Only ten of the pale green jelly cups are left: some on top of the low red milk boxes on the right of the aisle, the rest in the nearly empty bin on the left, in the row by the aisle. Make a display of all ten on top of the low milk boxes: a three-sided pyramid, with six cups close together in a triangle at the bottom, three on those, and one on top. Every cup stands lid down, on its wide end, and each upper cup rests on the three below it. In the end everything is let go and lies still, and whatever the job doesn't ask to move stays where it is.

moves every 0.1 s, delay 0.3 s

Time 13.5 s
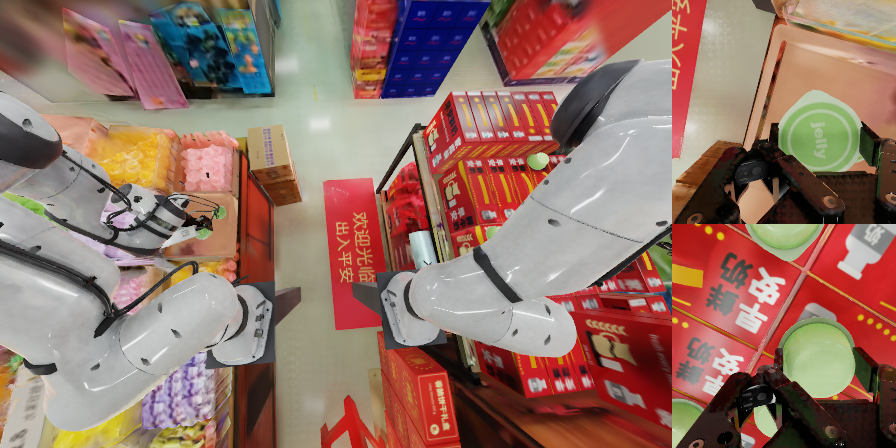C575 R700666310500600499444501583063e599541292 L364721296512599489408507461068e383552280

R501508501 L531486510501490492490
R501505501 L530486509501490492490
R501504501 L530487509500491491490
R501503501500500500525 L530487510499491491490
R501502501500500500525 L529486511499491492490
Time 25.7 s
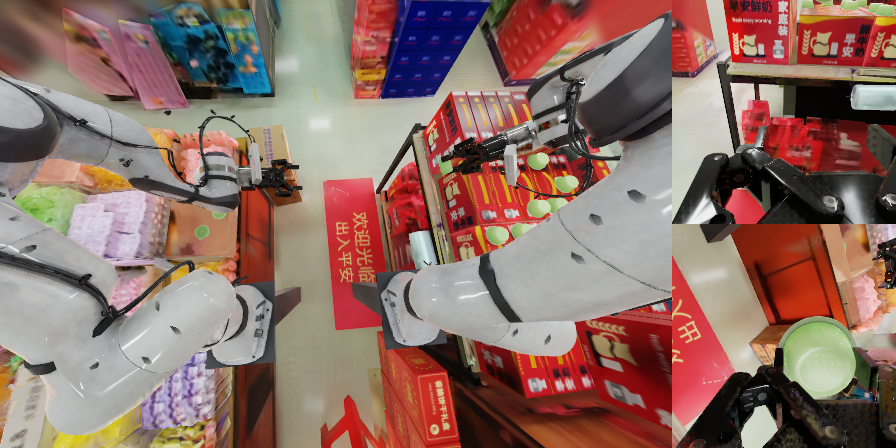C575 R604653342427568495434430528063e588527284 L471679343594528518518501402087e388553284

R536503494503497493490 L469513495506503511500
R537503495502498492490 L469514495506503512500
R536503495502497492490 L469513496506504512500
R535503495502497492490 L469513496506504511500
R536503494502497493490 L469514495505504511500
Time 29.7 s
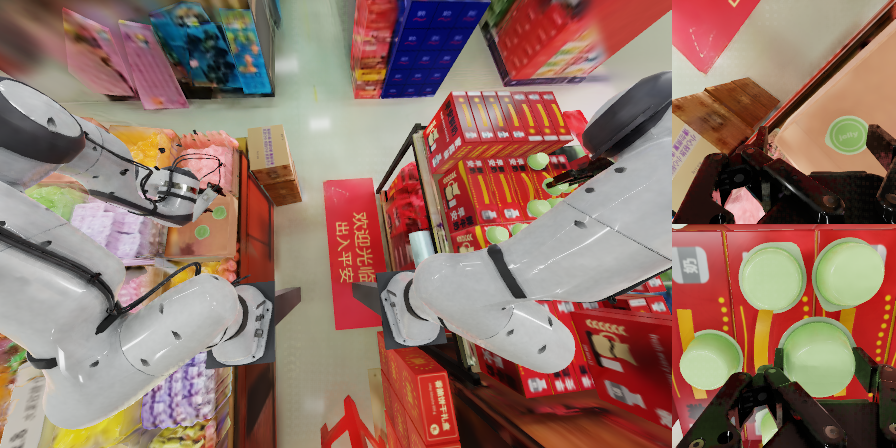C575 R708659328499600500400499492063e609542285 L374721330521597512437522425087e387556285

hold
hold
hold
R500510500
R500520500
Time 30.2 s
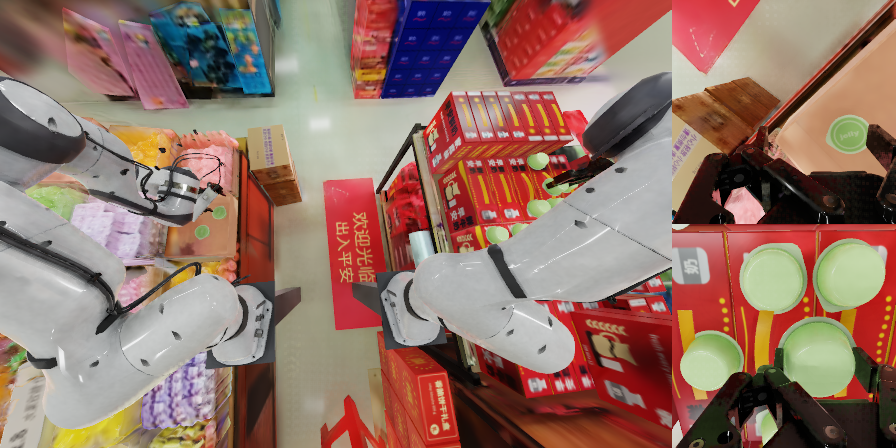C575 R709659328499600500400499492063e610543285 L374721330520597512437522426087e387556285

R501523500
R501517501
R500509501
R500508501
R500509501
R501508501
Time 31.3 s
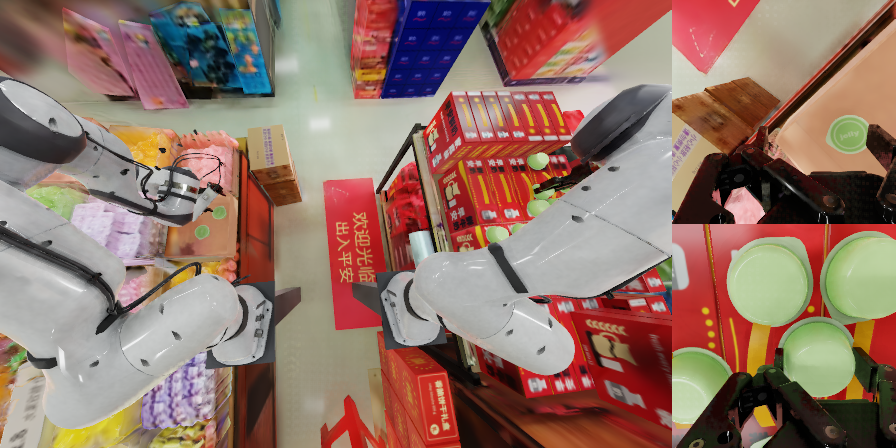C575 R708670328499600499400499493063e613548287 L374721331520597512437522426087e387556285

R499500500500499500518
R497488496500499500508
R495477492
R487474483
R481481477
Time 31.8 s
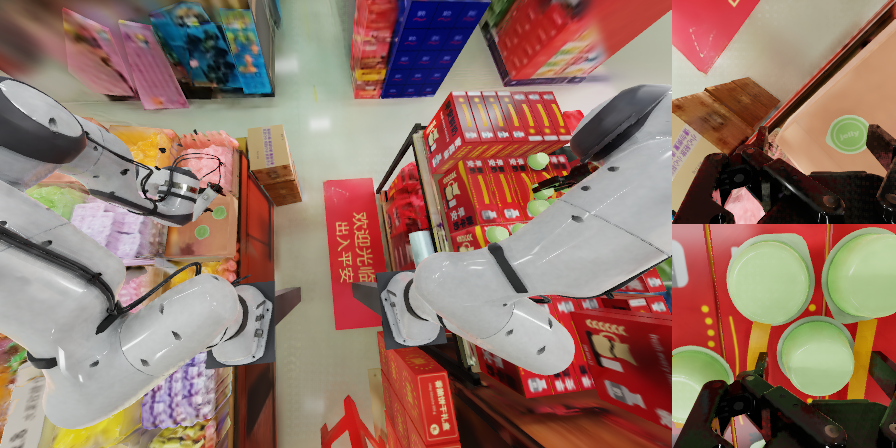C575 R709671328500600500400500492088e612547287 L374721331520597512437522426087e387556285

R478493471
R479495472
R478496472
R479497472
R478498471 L487508498501504505500
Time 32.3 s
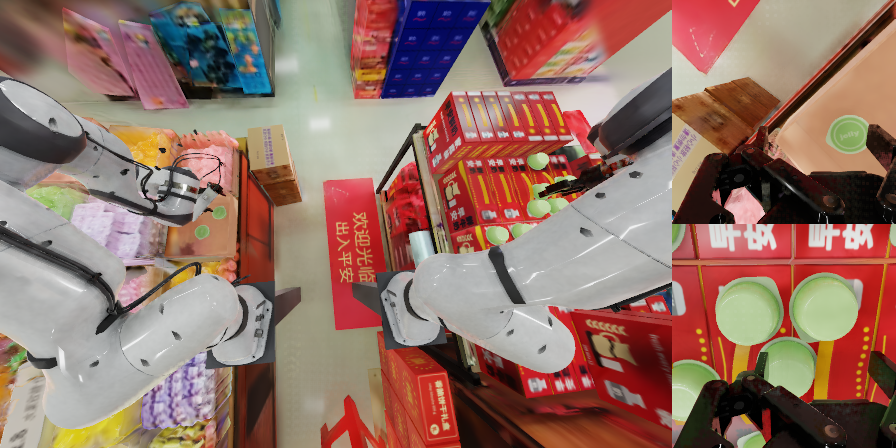C575 R701661317499600500400499492088e606535281 L374721330520597512437522426087e387557285

R479498471 L474515497501507510500
R479497472 L468523496500508512500
R479497472 L472524498500508511500
R487498483 L484513501500504506500
R488498485 L488513500500503506500
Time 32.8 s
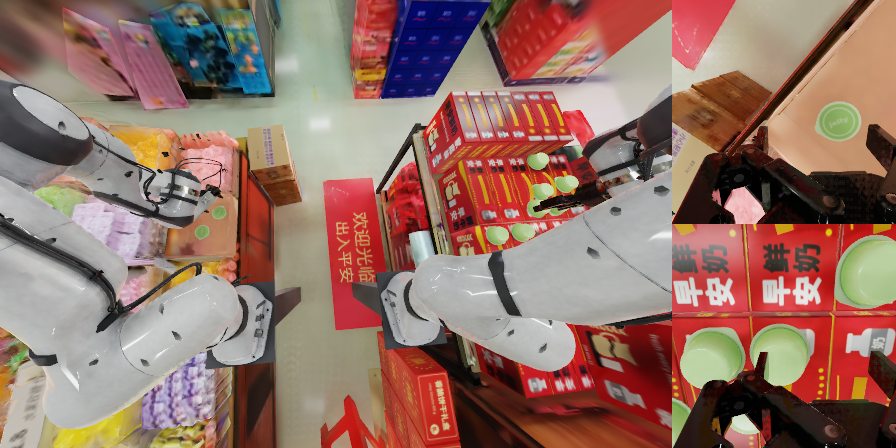C575 R690660303499600500400499492088e600526273 L366726329510599511429515431087e386561287

R488499485 L487513500500505506500
R485499481 L486518500499505507500
R491498489 L493512500499502504500
R494499493 L495507502500502503500
R494500492 L497507501500502502500
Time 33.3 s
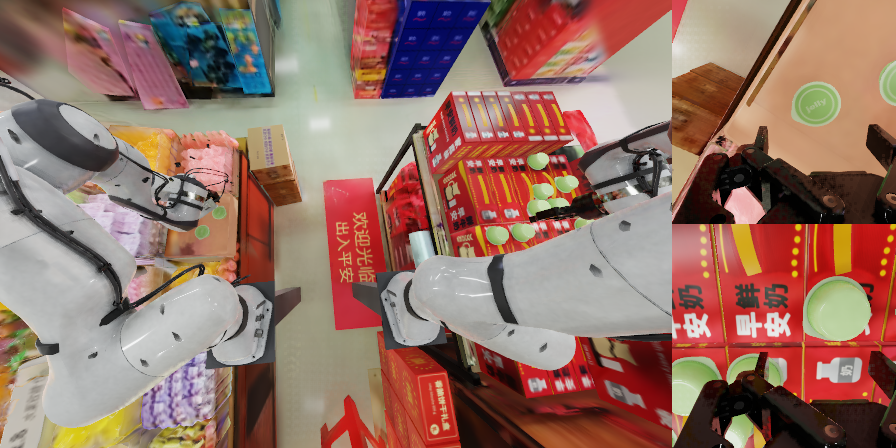C575 R683659293499600500400499492088e597521268 L358735329500600510422506438087e386570290

R493500490 L496511499500501503500
R493498492 L497510501
R494499494 L498507502500501502500
R495500493 L498506502
R495499493 L496506500500502502500
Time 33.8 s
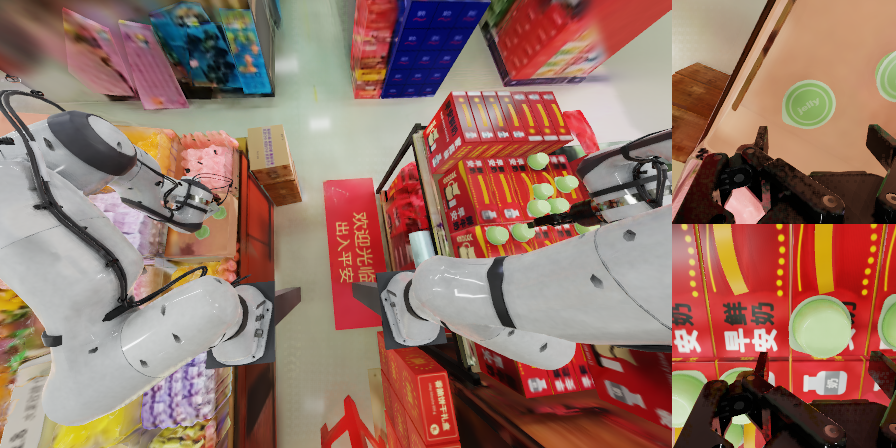C575 R681659290499600500400499492088e595518264 L356739329495599509420502440087e387576291

R495499494 L497507500
R496499496 L498504500
R498500498
hold
hold
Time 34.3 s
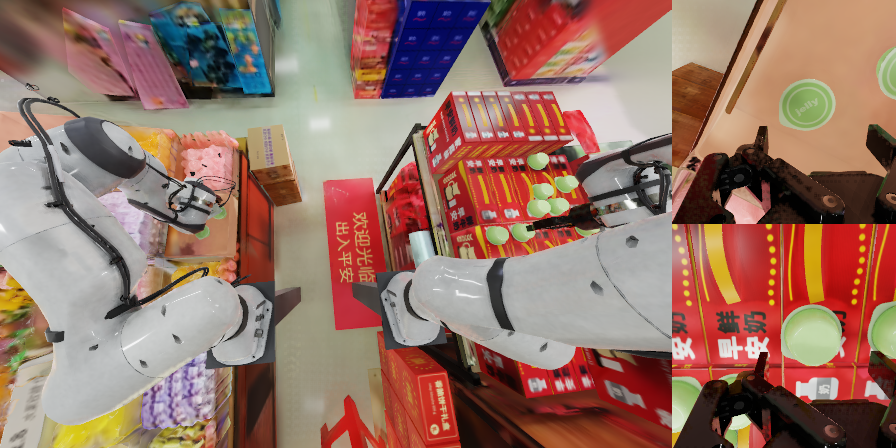C575 R679659287500600500400499492088e594517262 L355742330494599509419500442087e387579292

hold
hold
R499510500 L499510502496506498500
R499521499 L497520505492513496500
R500526500 L495529507492512496500
R502522501 L496531507494509497500
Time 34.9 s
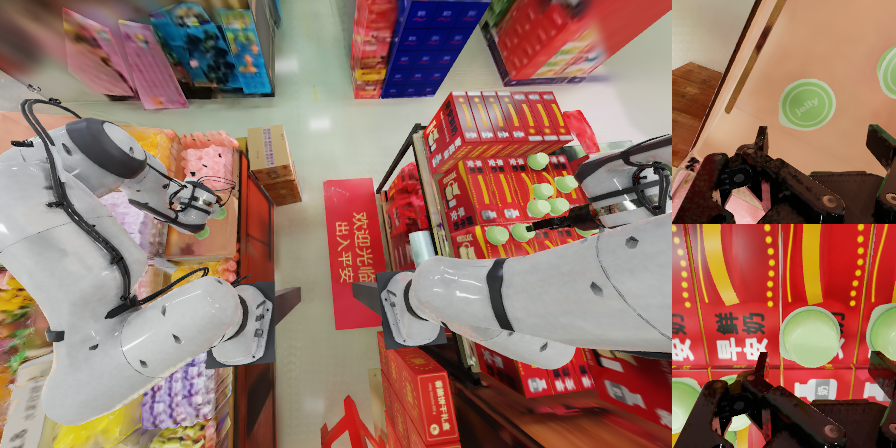C575 R679659287500600500400500492088e594517262 L355743330494599509418500443087e388581293

R502513503 L498532500497504499500
R501512501 L496529501
R501511501 L500523503
R501510502 L500519502
R501505502501500500460 L499514502
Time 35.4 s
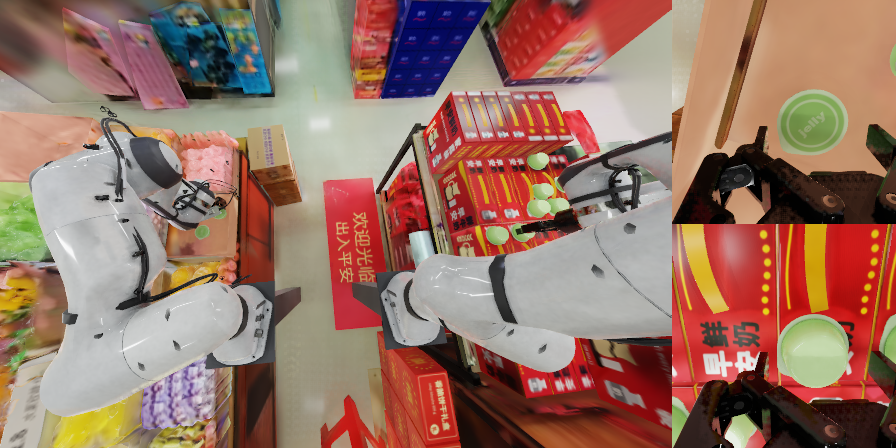C575 R678669286500600499400500492088e598521267 L354757331500600499410500456087e393594296

R501503500501500500460 L499511501
R501501500500500500460 L499507501500500499460
R500501501500501500460 L499503501500500499460
R500501502500501500460 L499500501500500500460
R500501501500500500460 L500500501500500500460
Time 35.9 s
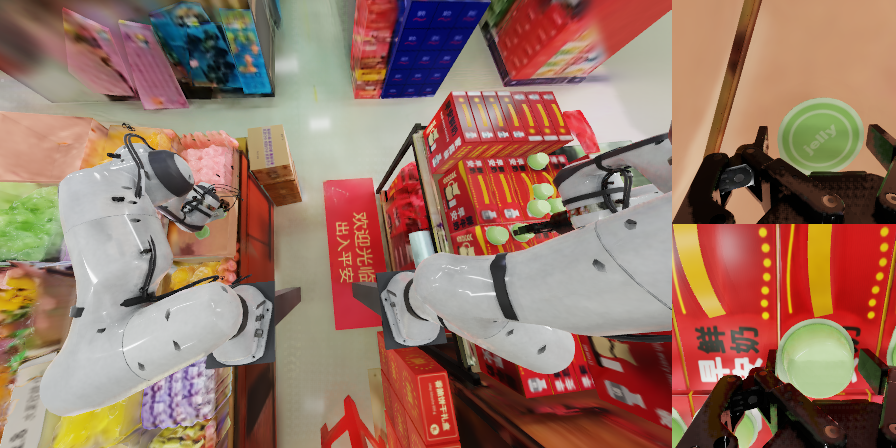C575 R679671286500600500400500492069e600523269 L354764331500600499410499456086e394601296

R501489503500500500460 L501501500500500500460
R502478506500500500460 L501501500500500500460
R503473514500495501490 L501490500500500500460
R504477519500490501490 L501479500
R505489518500488500490 L500465500
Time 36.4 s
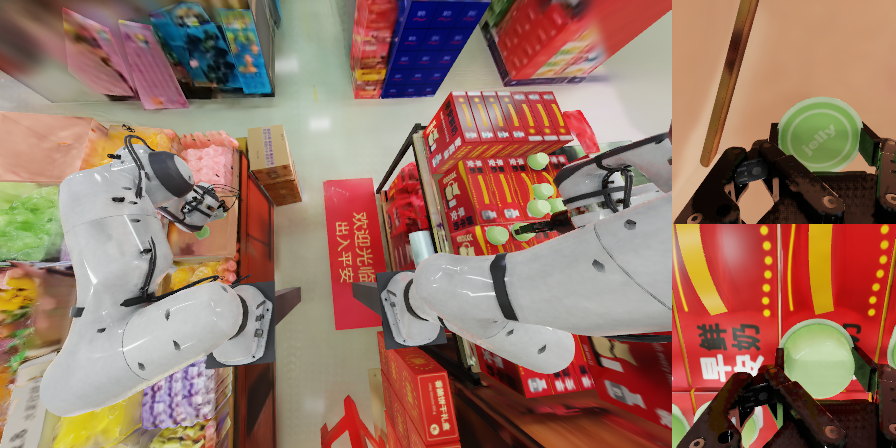C575 R679669287500600500400500492062e599522268 L354764331500600500410500456068e393600295

R504495516500488500490 L500461499
R504497513500488500490 L500464498
R506497514500488500490 L501466498
R505498515500488501490 L500465498
R504499515499489501490 L500463498
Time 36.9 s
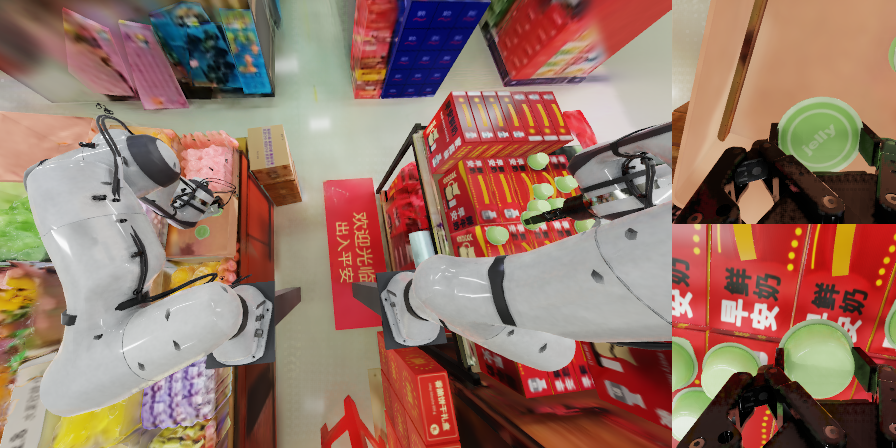C575 R681661297500600500404500471062e596520267 L354750332500600500410500456068e394587296

R505499516499489500490 L500462498
R505499516500488500490 L500463498
R505499515500488501490 L501463498e504466492
R507499517500486501490 L501478498e501479494
R507498522500483500490 L500493497
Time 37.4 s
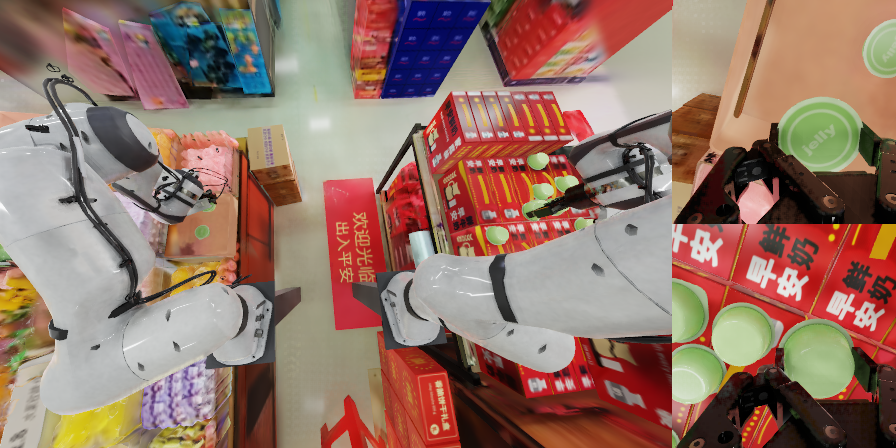C575 R683660304500600500412500452062e598522269 L354733332500600500410500456068e395572296

R506498524500482500490 L498504498
R507499523500482500490 L498502501
R507498520500484501490 L498499502
R506499517500487501490
R505499514500489500490
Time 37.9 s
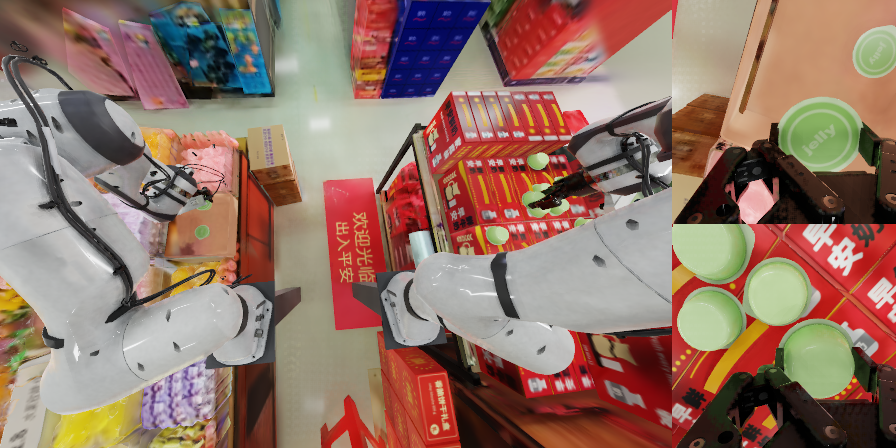C575 R686660316500600500433500426062e600525272 L354726331500600499410500456068e396564294

R503499508500494500490
R502499506500496500490
R502499506500495500490
R503499508500494500490
R502500507499494501490
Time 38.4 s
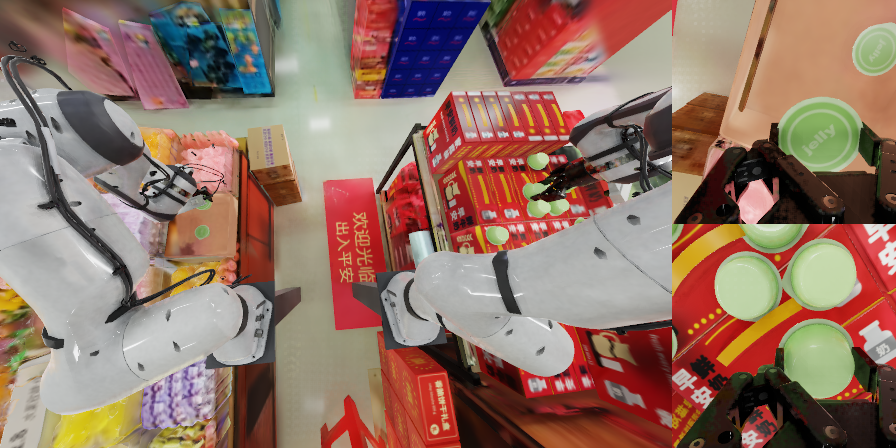C575 R688659322500600500446500416062e603528274 L354726331500600500410500456068e396564294

R503499506500495501490
R503498507500495500490
R502499505500496500490
R501500503
hold
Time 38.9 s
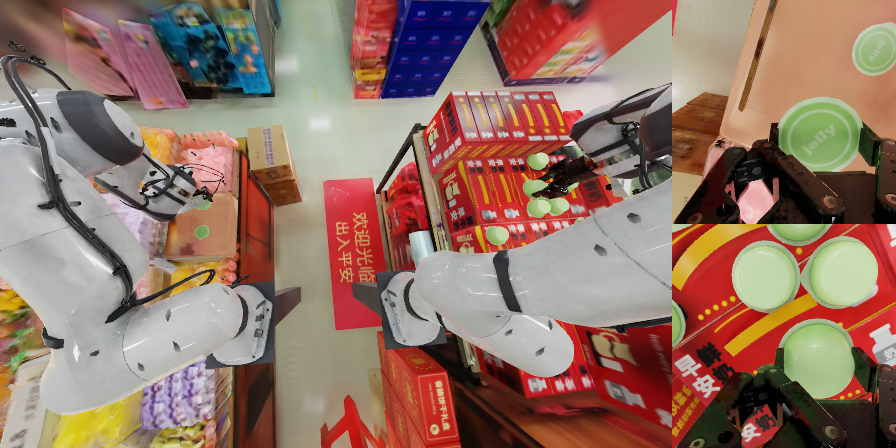C575 R689659326500600500456500410062e604529275 L354726331500600500410500456068e396564294

hold
hold
hold
R502508499 L511494501500498497490
R503518499 L521488502501495494490
R504522500 L529483503501493491490
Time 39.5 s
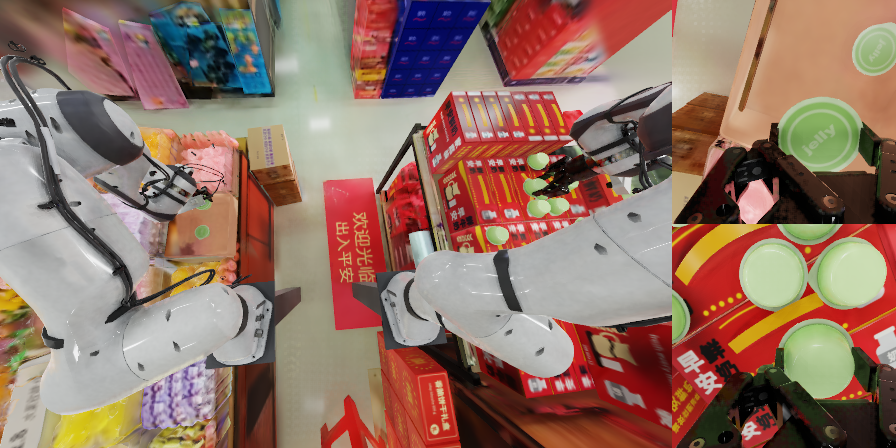C575 R689659327500600500457500410062e604530276 L354726331500600500410500456068e396563293

R502518502 L529484502500493491490
R501510502 L530487502499493491490
R501508501 L531487504500493492490
R501508500 L532487503500493491490
R500507501 L531488502499493491490
